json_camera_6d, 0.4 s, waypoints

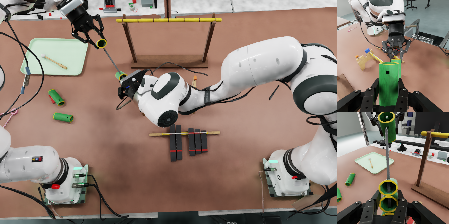R -187 -135 879, -53 -46 72, 79 -57 22, 39. L -281 -283 830, 57 73 37, -75 65 -12, 40. Camera 1039, -2 -36 -93
{"right": {"position": [-0.187, -0.135, 0.879], "rotation": [-0.306, -0.686, -0.660, 0.794, -0.566, 0.221], "gripper": 0.039}, "left": {"position": [-0.281, -0.283, 0.830], "rotation": [0.333, 0.208, -0.919, -0.749, 0.651, -0.124], "gripper": 0.040}}

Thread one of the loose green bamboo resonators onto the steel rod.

{"right": {"position": [-0.186, -0.132, 0.881], "rotation": [-0.306, -0.686, -0.660, 0.793, -0.568, 0.223], "gripper": 0.000}, "left": {"position": [-0.282, -0.274, 0.836], "rotation": [0.329, 0.205, -0.922, -0.755, 0.643, -0.126], "gripper": 0.000}}
